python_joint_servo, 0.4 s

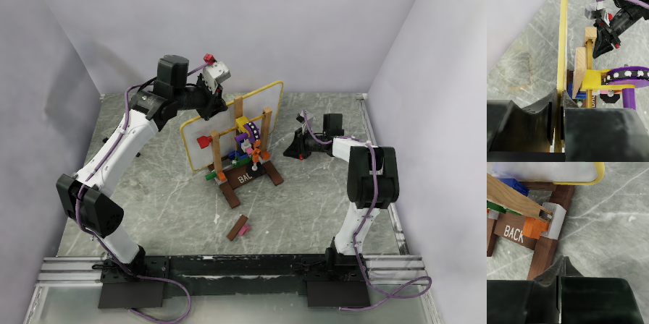R joints -1 109 61 -6 -52 -18, 400 -185 65, 38 78 -50, 68 -60 -42, 0. L joints -27 97 101 -34 29 17, 389 31 327, 47 -77 -42, -86 -51 -3, 6. Camera -180 -11 963, 51 -2 -86, -1 -100 1
right.servo_j([-0.013, 1.898, 1.067, -0.110, -0.901, -0.305])
right.gripper.move(0.000)
left.servo_j([-0.472, 1.684, 1.763, -0.594, 0.500, 0.295])
left.gripper.move(0.006)

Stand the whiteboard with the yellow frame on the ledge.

left.servo_j([-0.481, 1.680, 1.747, -0.598, 0.490, 0.300])
left.gripper.move(0.000)
